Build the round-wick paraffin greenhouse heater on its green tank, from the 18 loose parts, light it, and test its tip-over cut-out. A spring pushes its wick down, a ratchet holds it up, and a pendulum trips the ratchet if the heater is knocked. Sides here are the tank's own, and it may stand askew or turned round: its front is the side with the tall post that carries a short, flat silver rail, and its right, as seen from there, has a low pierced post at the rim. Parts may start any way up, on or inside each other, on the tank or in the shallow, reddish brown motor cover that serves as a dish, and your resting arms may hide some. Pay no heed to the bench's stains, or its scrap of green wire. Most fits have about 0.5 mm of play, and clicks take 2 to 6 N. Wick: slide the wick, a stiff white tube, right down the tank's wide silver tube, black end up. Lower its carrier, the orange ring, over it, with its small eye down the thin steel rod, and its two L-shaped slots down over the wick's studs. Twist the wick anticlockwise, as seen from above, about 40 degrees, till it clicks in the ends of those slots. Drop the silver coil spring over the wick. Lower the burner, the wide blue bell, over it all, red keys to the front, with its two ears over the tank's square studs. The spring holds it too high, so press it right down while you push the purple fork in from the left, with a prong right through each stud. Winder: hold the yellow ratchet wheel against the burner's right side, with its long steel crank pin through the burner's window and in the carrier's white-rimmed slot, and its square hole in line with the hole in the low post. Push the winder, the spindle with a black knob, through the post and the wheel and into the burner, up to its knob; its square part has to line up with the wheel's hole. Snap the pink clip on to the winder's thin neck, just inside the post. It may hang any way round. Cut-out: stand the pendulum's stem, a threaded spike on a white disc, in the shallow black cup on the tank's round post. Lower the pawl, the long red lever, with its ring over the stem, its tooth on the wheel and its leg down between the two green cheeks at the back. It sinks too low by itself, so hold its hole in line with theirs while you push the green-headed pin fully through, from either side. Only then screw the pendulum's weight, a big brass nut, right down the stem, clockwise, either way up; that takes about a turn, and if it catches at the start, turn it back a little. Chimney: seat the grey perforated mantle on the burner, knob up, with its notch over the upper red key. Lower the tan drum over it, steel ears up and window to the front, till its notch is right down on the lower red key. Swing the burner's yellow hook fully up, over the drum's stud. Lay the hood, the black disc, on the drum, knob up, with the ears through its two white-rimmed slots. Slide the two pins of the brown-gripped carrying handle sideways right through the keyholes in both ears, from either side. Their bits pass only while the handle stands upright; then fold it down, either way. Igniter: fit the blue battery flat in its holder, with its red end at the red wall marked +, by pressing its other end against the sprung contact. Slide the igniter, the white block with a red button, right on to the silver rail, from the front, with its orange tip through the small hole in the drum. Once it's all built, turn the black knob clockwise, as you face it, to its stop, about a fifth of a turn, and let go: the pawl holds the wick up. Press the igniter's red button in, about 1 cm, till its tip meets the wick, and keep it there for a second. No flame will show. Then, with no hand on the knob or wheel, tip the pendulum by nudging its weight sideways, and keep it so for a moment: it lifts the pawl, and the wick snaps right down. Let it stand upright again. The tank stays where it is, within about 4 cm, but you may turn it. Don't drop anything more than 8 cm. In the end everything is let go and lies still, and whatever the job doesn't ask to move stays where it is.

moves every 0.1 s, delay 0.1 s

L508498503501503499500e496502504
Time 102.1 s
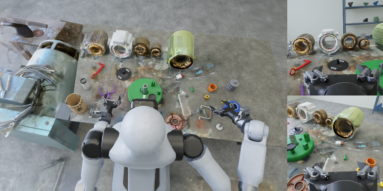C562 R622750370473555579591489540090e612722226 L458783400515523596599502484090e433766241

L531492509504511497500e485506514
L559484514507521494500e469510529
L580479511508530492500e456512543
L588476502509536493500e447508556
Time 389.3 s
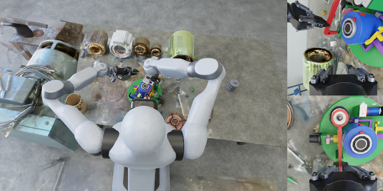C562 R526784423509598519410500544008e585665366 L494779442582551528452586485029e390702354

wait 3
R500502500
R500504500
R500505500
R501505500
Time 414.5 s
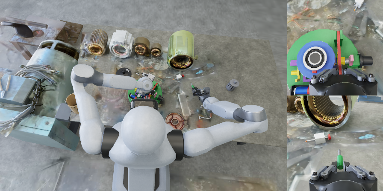C562 R613815435488558581597491521016e640701320 L525793407520592535586500449008e425693376

L496501496509501496493
L497502496504500498493
L499501497
hold
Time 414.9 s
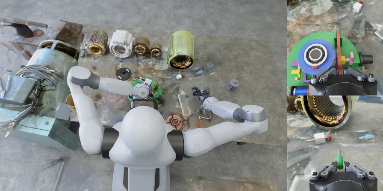C562 R613815435488558581597491521016e640700321 L523794405525587542585501448008e420695375

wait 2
R483497503501494501490e498498506
R441487507503481504490e492494520
R396475505506466506490e484487536
R375468491507456506490e477481545
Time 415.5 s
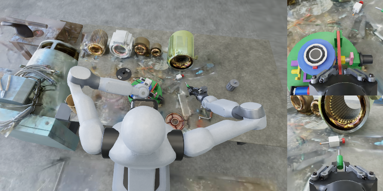C562 R595811437469554578591494540016e638698325 L523794405525587542586501448008e420695375

R385471469505454504490e473476544
R415478460503461502490e475476536
R454488469501475500490e483483522
R485497487500490499490e493493508
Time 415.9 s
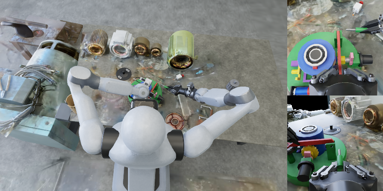C562 R551800427426546549553495584016e629691341 L523794405525587542586501448008e420695375

R499500498
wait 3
L500500501
L500500502498501500493
hold
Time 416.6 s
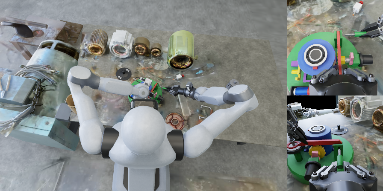C562 R549799425424547546549495587016e628689343 L523794406525588541585501448008e420695375

hold
hold
hold
L500499500
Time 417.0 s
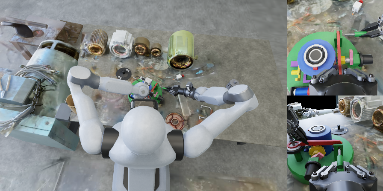C562 R549799425424547545549495587016e628689343 L523794406525588541585500447008e420695375

L500498500
hold
hold
hold
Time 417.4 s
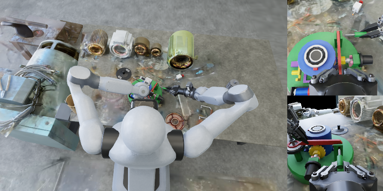C562 R549799425424547545549495587016e628689343 L523793406525588541585500447008e420695375

hold
R498500501
R496500502
R496499502500500501490
R498499502
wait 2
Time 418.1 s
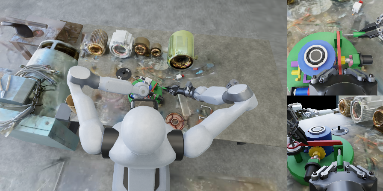C562 R548799425424546545549495587016e627689343 L523793406525588541585500447008e420695375

hold
R497500501
R496500502
R496500503
R497500503
R496500503
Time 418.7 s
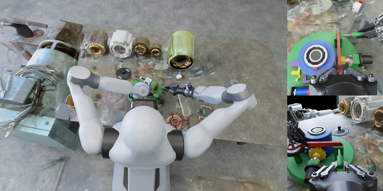C562 R546799426424546545549495587016e627690344 L523793406525588541585500447008e420695375

R496500503e502504499
R495499503e502505498
R496499503
R496499503
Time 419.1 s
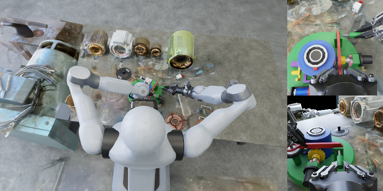C562 R545799427424547545549495587016e627691344 L523793406525588541585500447008e420695375

R495499503
R495499503
R495499503
R495499503
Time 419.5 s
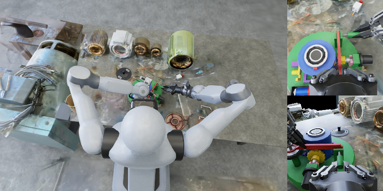C562 R543799428424547545549495587016e626691345 L523793406525588541585500448008e420695375

R495498503
R495498503
R496498503
R495498503
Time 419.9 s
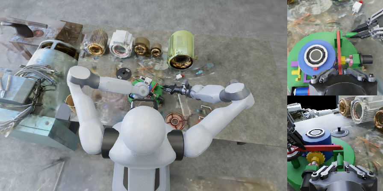C562 R542799429424547545549495587016e625691346 L523793406525588541585500448008e420695375

R494498503
R494498504
R495498503
R495497503
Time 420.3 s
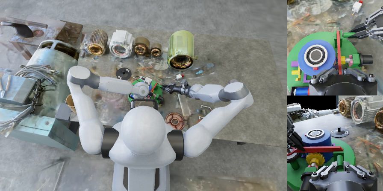C562 R541799430424547545549495587016e624691347 L523793406525588541585500448008e420695375

R495497503500501501490
R494496504501500502490
R495496504
R495496503
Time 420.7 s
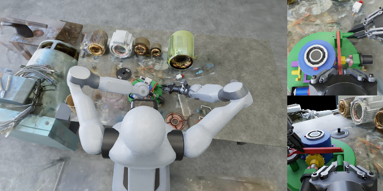C562 R540799430424546545549496587016e624692348 L523793406525588541585500448008e420695375

R500500500500500500490
hold
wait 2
L500500500500500500514
L500500500500500500509
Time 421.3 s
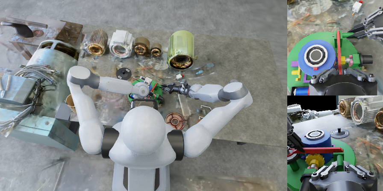C562 R540799430424546545549496587016e624692348 L523793406525588541585500447008e420695375

L500501500500500500506
hold
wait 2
L494481490
L489461481
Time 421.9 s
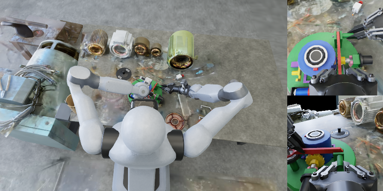C562 R540799430424546545549496587016e624692348 L523792405525588541585500448016e420694374

L494469488
L499490496
L498501498
L498501499
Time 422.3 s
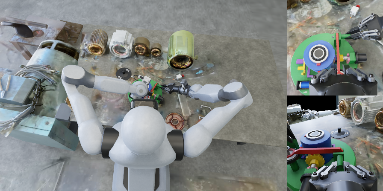C562 R540799430424546545549496587016e624692348 L521783401526588541585500447016e416689372

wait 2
R500500500500500500519
R500500500500500500519
R500500500500500500515
R501502499
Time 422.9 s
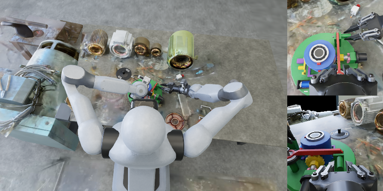C562 R539799430423546545549495587033e624692348 L521783401525588541585500447016e416689372

R501502499
R501502499
R501501499
R504499497
R506497496
R507496496
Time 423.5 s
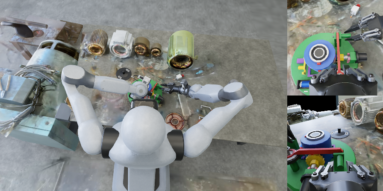C562 R540799430424546545549496587033e624692347 L521783401525588541585500447016e416689372

R506495496
R506496496
R506496497
R505497497
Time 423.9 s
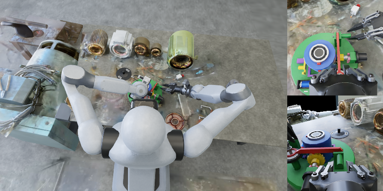C562 R543798428424546545549496587033e626690345 L521783401525588541585500447016e416689372

R504497498
R504497497
R504497497
R504497497
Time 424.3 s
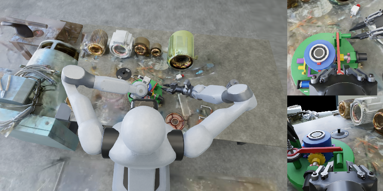C562 R545796428424546546549496587033e627690343 L521783401525588541585500447016e416689372

R504497497
R504497498
R504497498
R504497497
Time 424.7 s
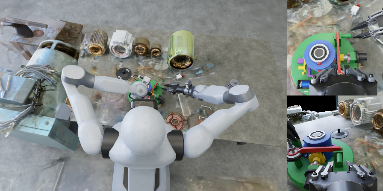C562 R546796427424546545549496587033e628689342 L521783401525588541585500447016e416689372

R504497497
R504497497
R503498498
hold
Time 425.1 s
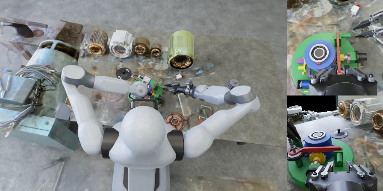C562 R547795426424546546549496587033e629688340 L521783401525588541585500447016e416689372

hold
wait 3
R505499499501497497500e500497500
R521499497504489490500e499488498
R546498497507481481500e499479495
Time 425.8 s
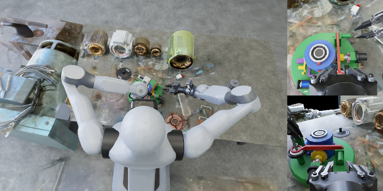C562 R549795424423548542544493590033e629687340 L521783401525588541585500447016e416689372

R571498498508478473500e498473493
R586496500506480471500e498472491
R585494500502485474500e498476491
R560494502501491482500e498485494
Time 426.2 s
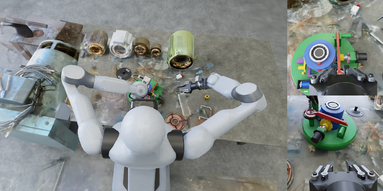C562 R576794420436573523508477597033e629677337 L521783401525588541585500447016e416689372

R525496503501497493500e499493498
R504499501
hold
R499499501
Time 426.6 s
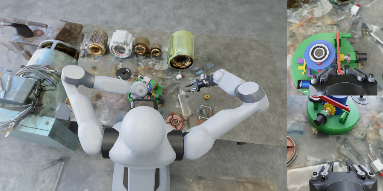C562 R587794420443580520500476597033e628674336 L521783401525588541585500447016e416689372

R499499501
hold
R511507500500498496500e496499505
R541525498499493485500e489498515
R578541495498487473500e480500527
R601541494497482467500e474502534
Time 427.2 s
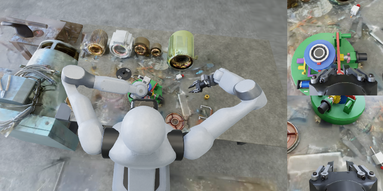C562 R598800419454588515488477597033e625674340 L521783401525588541585500447016e416689372

R606528496495480466500e471504534
R592512500494482471500e474506529
R559502503496488482500e483505519
R525500503499495493500e493503508
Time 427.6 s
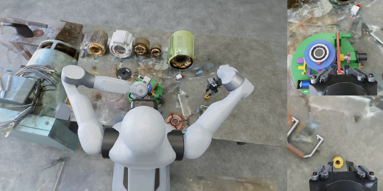C562 R635811417493600501457496590033e615675352 L521783401525588541585500447016e416689372

R506501500
hold
hold
hold
R499502499499501499519
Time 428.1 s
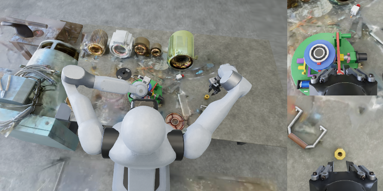C562 R638811417496600501454498589033e614675354 L521783401525588541585500447016e416689372

R498504499499501499519
R497505499499501500512
R497505499e506506497
R497504500499501499500e507506497
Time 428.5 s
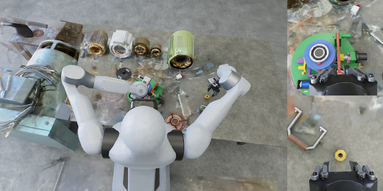C562 R638812417497600499455500589051e614676354 L521783401525588541585500447016e416689372

R497504500
R496504500499501500500
R498505499
R497504501499502500500
